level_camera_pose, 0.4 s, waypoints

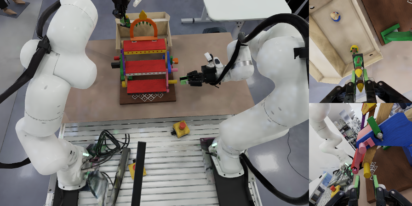R 139 819 519, -98 14 -10, -2 50 87, 32. L -174 687 823, 0 100 0, -33 0 -94, 16. Camera 939, -1 90 43, 100 1 0
R535705380402514490498550587032 L456672456500600500467500406016

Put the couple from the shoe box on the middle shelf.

R535705380402514489498550587031 L443654435499600500480499402000
